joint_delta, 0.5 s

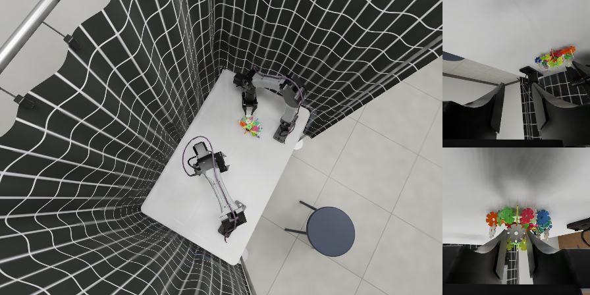R joints -3 99 62 -66 -16 54, 229 -250 59, -18 29 -94, -86 -51 1, 30. L joints -33 92 88 -85 18 -83, 187 86 198, -15 -27 -95, 77 -64 6, 44. Camera 118 252 1385, 10 -18 -98, -85 -52 1

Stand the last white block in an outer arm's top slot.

R500510497507502502470 L500500500500500500501
